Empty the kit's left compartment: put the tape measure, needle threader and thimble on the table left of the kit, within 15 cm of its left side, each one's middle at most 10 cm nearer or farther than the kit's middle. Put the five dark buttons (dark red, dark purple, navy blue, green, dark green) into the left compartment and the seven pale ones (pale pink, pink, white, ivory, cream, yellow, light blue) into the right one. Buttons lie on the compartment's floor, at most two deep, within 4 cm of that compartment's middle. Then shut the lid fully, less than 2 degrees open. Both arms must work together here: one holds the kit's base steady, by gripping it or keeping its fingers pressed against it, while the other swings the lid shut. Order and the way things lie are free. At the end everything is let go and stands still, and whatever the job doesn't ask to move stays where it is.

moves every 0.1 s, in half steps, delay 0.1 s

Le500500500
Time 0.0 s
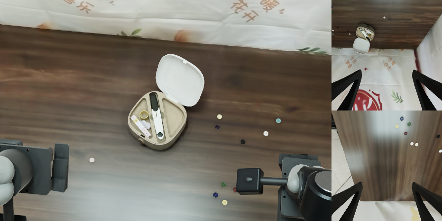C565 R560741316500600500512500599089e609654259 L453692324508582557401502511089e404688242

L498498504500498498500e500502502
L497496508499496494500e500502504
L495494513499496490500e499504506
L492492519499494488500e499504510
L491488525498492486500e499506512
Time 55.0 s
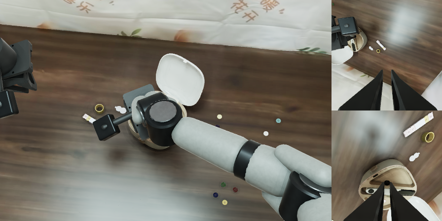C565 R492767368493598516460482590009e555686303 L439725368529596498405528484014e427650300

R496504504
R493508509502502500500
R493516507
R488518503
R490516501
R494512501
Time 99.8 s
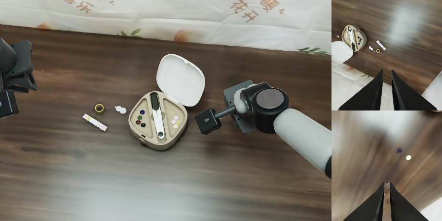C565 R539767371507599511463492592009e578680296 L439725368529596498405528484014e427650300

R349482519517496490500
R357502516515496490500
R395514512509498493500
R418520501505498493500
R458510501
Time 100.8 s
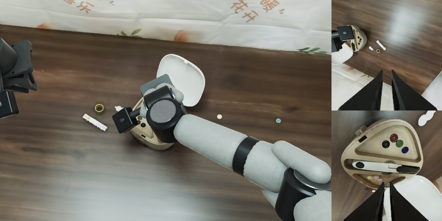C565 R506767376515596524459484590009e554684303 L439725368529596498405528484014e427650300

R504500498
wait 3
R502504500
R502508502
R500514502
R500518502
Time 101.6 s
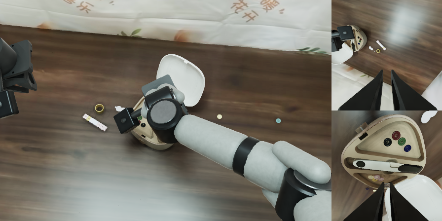C565 R508768376516596523460485590009e554684303 L439725368529596498405528484014e427650300

R490514501
R486508502
R486502502500498504506
R490500503500498502506
R492490503500498502505
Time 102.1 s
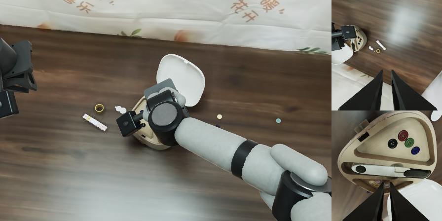C565 R508771375516596523460485590014e554685303 L439725368529596498405528484014e427650300

R492482503
R508470499498502504500
R528462495496508504500
R570466492494518505500
R597474489493524507500
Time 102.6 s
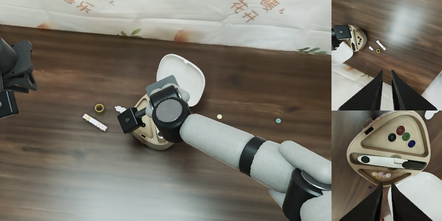C565 R512765374514597520464486592015e561683302 L439725368529596498405528484014e427650300

R626486490489530509514
R640496491487534509514
R649500498489534511508
R645500500489534513500
R636510509489532513500
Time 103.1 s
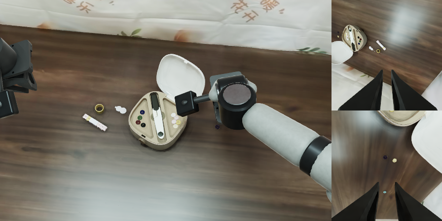C565 R549762373508599507495494600028e578680297 L439725368529596498405528484014e427650300

R626524510491530513500
R602540511493524513500
R581550509493520511500
R543550505495512507500
R508546503498504504500
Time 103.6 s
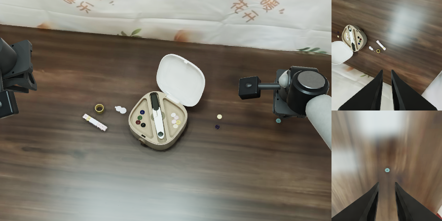C565 R573771375502600500515500599028e583682294 L439725368529596498405528484014e427650300

R481530506
R481518508
R493506507
R495500507
R492500505
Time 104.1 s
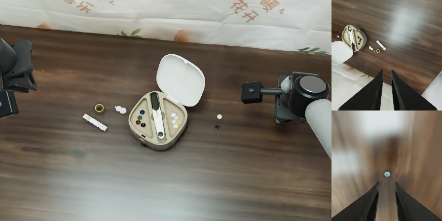C565 R571775375501600499514500599028e580685295 L439725368529596498405528484014e427650300

R492500505
R492500505
R492500505
R494500503
hold
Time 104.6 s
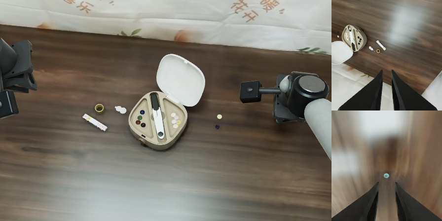C565 R569775376500600500513500599028e580685295 L439725368529596498405528484014e427650300

hold
hold
R498508498
R494516499
R494526497
R494528497
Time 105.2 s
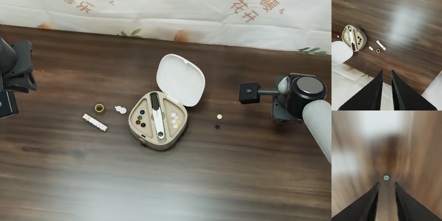C565 R569778375500600501513499599028e579686295 L439725368529596498405528484014e427650300

R496520498
R496512500
R496506502
R498504502
R498504500500500500480
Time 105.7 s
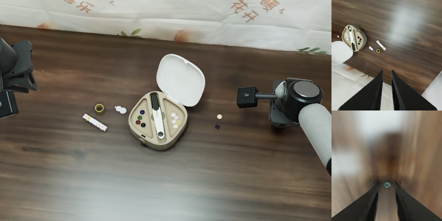C565 R569781375500600500514500599029e577688296 L439725368529596498405528484014e427650300

R498502498500500500480
R500498496502500500490
R500496496
R500486496
R504476498
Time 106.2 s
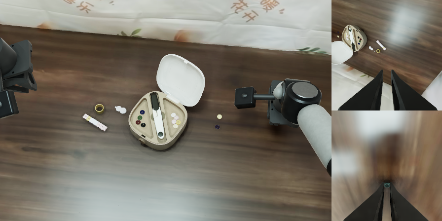C565 R568780375500600501513499599009e579687295 L439725368529596498405528484014e427650300

R481460490500494498500
R460444486502490496500
R428436482503482492500
R409436480505478489500
R386444484509474489500
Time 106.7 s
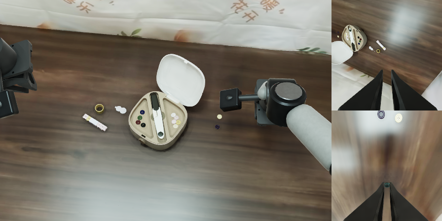C565 R552768370506600505499495600009e579682295 L439725368529596498405528484014e427650300

R377452493511470487500
R362470507511466487500
R349480517511464491500
R362498529511468491500
R381512535509472489500
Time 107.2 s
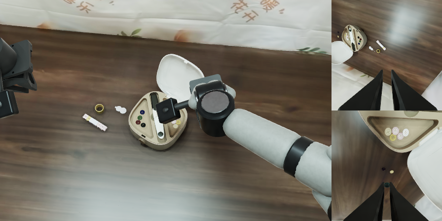C565 R523763373513598517473487596009e568681300 L439725368529596498405528484014e427650300

R401516535507476491500
R409518528506478495500
R442514518504488498500
R471506509
R490500503
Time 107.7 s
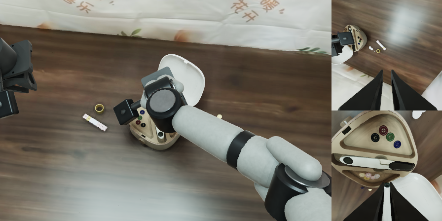C565 R505767380515596523459485590009e550683304 L439725368529596498405528484014e427650300

hold
hold
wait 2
R500504502500498500500
R496508502
R496512502
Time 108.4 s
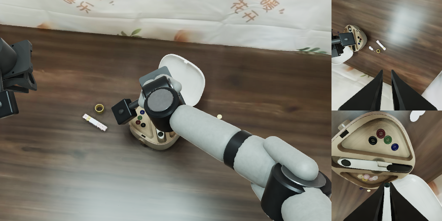C565 R506767380516596523459485590009e549683304 L439725368529596498405528484014e427650300

R490510501
R490504499500498500506
R492500499500500500506
R496496500500500500505
R496494498
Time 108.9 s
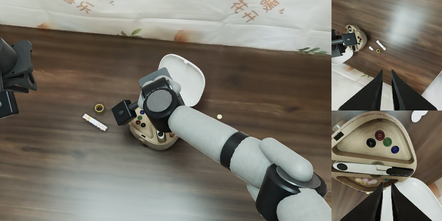C565 R505769381515596523459485590014e549684304 L439725368529596498405528484014e427650300

R505490493500490500500
R513490487498480500500
R536492478496460496500
R555494474495446494500
R573496472493434493514
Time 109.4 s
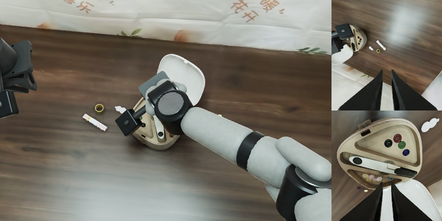C565 R509767375508597524431488571017e559680303 L439725368529596498405528484014e427650300

R582496477493426491514
R585494485495424490508
R582494491497422490500
R579502501499430490500
R575510506501440490500
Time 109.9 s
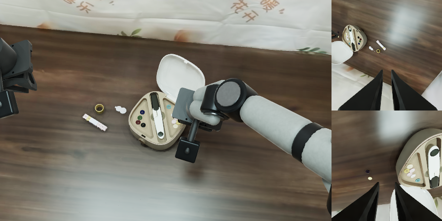C565 R527768372498597523401495512028e569673302 L439725368529596498405528484014e427650300

R553522504499456492500
R532530502499470494500
R502530502500484498500
R487530495498494502500
R488518497
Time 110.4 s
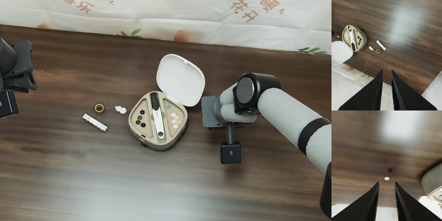C565 R533774373498597523400499494028e567673302 L439725368529596498405528484014e427650300

R494506501
hold
R496498500
R496498500
R496498500
R496498500
R496498500
hold
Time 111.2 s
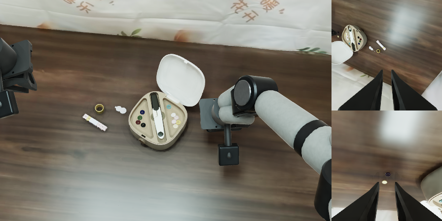C565 R533775373497597522400498494028e565675303 L439725368529596498405528484014e427650300

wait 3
R498508498
R498516498502500498500
R498526498
R502532500
R504524500
R500514500
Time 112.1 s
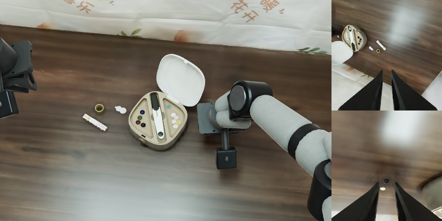C565 R532780372498598522400500493028e563677303 L439725368529596498405528484014e427650300

R498506502
R500504504
R502504502500502500481
R504502502500502500481
R500504502500502500490
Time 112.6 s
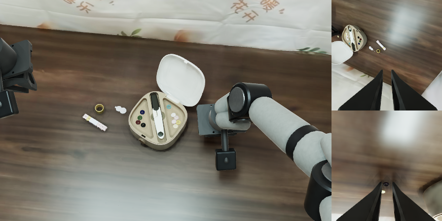C565 R532780373498597522400499493009e563677303 L439725368529596498405528484014e427650300

R502502500
R502490500
R500478500
R486462498498516502500
R474448499496532502500
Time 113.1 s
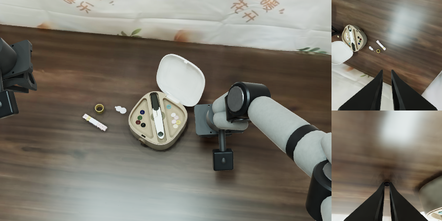C565 R530777372498598521400498498009e564677303 L439725368529596498405528484014e427650300

R447446496493550507500
R431446494491564511500
R414458489492574515500
R410470488492580517500
R407490482492580519500
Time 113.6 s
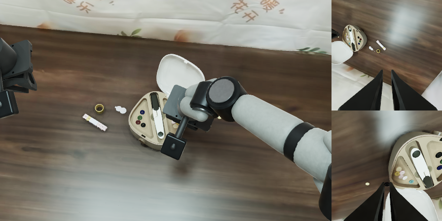C565 R511765371498599516421488561009e565677302 L439725368529596498405528484014e427650300

R401506477494576521500
R405510478496562519500
R415510481498552516500
R448506488499534510500
R467502492499518506500
